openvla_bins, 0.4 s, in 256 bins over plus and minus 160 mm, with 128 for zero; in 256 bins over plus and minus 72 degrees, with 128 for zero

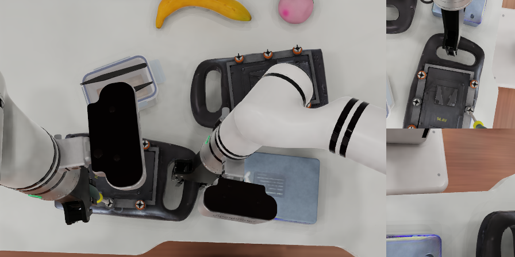R -4 90 763, -30 38 88, -95 -18 -24, 34. L -139 84 585, 3 29 96, 13 95 -29, 20. Camera 800, -7 -27 -96

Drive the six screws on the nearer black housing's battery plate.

128 128 128 128 128 128 0 128 128 128 129 150 209 0
